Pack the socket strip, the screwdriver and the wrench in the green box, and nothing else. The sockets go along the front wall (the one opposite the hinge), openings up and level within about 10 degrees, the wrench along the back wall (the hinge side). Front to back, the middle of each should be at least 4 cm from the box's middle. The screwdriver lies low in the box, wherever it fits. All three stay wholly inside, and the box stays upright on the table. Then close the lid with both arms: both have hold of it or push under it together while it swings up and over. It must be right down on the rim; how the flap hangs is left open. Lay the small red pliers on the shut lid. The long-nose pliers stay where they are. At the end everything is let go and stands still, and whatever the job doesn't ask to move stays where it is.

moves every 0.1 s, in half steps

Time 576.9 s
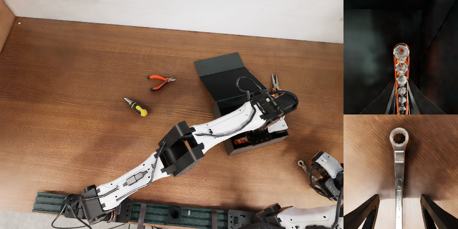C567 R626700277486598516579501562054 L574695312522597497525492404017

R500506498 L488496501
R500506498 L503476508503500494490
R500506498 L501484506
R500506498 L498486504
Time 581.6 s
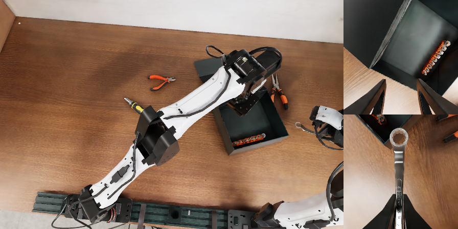C567 R618671308482598512547498588009 L552667330518598511573494432044

R471460562509474495492 L461460531506468499506
R458456575509468495492 L451466532502464502500
R473462560510476497492 L461470529502470502500
R470464556512476497492 L459476529504468502506
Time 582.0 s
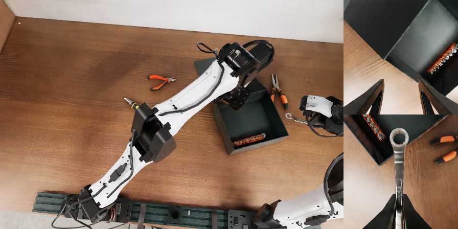C567 R611669317481598510535497594009 L546666333513599511582496443050

R460466557510474497492 L461474531508466499506
R445462567510466497492 L451482530506462501500
R462466553510474497492 L461476527506470501500
R459468549512476497492 L459476527508468499507
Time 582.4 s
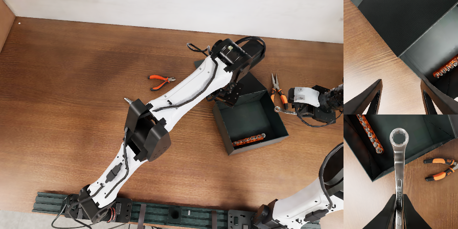C567 R603667324480598508522496597009 L540666336509599512589497454054

R451470548510474497492 L455480525508466501507
R434468558510468497492 L444482525508462501500
R455470544510476497492 L457478525508470499500
R454472540510478499492 L454480523508468499506
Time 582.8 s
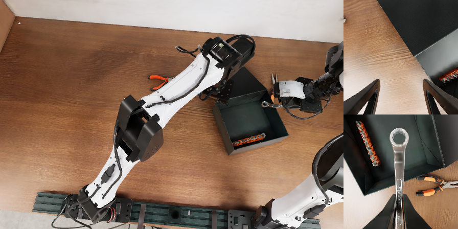C567 R593666330479598506508495600009 L533667338505599514595499469061

R446472540510474499492 L452484522508466501506
R429472549510468499492 L442488521508462501500
R446474536510476499492 L456484519510470501500
R445474533510478499492 L454480519510468501506
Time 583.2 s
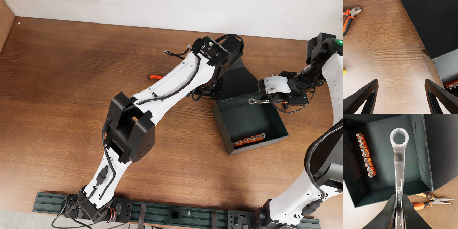C567 R584666335478598504495495600009 L526668340502599514598501482065

R439474531510476499492 L452478518512466501506
R424474537510470499492 L442480519512462501500
R445476529510476499492 L454478519510470499500
R458502519506482501492 L450480520512466501500
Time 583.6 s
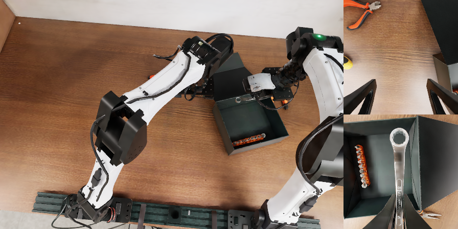C567 R572665338478598502482494598009 L518668341498599516600502498071

R465526510504484502492 L442484517512460501500
R466532506502484502492 L441486515512462501500
R473542495498488500492 L429484516514456500500
R488542499500492502492 L421484513514450502500
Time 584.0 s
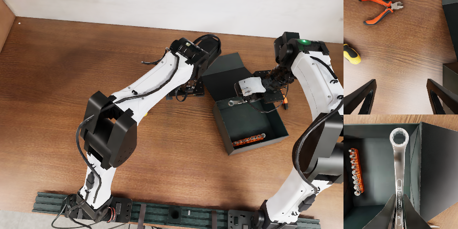C567 R568672339478598501477493597009 L509669341494598518599503516071

R496526500 L410488508514442502500
R498510500 L408490509516440502500
R498496502 L406492505516438502500
R498492504 L405492501517440504500
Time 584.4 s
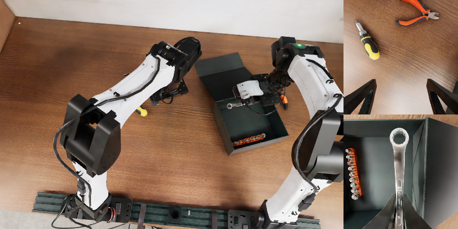C567 R568675338478598500476495597009 L496670341489598519592503540071

R498492504 L407494497519440504500
R498492504 L409496494521440504500
R498492504 L423512493517446504500
R498492504 L439522493512454503500
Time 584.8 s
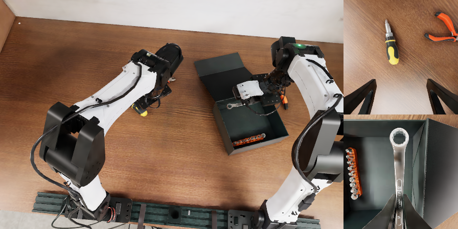C567 R568675338477597500475494597009 L482672338482596520577501564071

R500494504 L455528495508464503500
R500494504 L466518498506474503500
R500494504 L478512505506482503500
R500494504 L487510508508490503500
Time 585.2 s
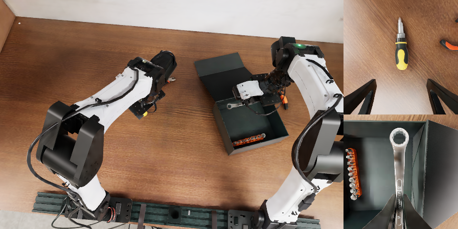C567 R567675338477597500475494597009 L478679336479596518567501574071

R502494502 L491510509506492503500
R502494504 L489510507505494505500
R502494502 L491510509505496505500
R500494502 L491514509503496506500
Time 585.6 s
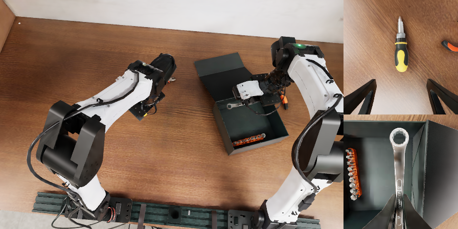C567 R567675338477597500475494597009 L477681336479596519566500575071

R500494502 L491516507503496506500
R500494502 L491516507503496506500
R500494502 L491514505501496506500
R500494502 L491508507501496506500
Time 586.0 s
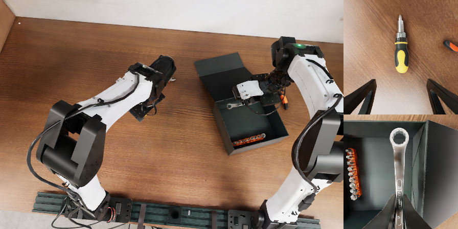C567 R567675338477597500475494597009 L477682336479596519566499575071

R500494502 L491506509501496506500
R500494502 L491506509501496506500
R500496502 L491506509501496506500
R500496502 L493506509501496506500
